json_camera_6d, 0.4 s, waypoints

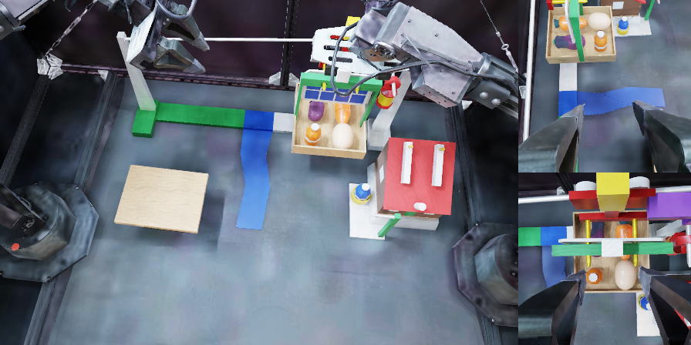R 149 -176 680, -2 -9 100, 99 10 3, 44. L -95 -189 673, 74 36 56, -8 89 -46, 41. Camera 838, 2 -44 -90
{"right": {"position": [0.149, -0.176, 0.680], "rotation": [0.103, -0.991, -0.085, 0.995, 0.101, 0.026], "gripper": 0.044}, "left": {"position": [-0.095, -0.189, 0.673], "rotation": [0.664, -0.295, -0.687, -0.079, 0.886, -0.458], "gripper": 0.041}}

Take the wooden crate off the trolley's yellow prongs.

{"right": {"position": [0.151, -0.177, 0.734], "rotation": [0.080, -0.994, -0.067, 0.997, 0.082, -0.016], "gripper": 0.038}, "left": {"position": [-0.095, -0.189, 0.673], "rotation": [0.664, -0.294, -0.687, -0.079, 0.887, -0.456], "gripper": 0.041}}
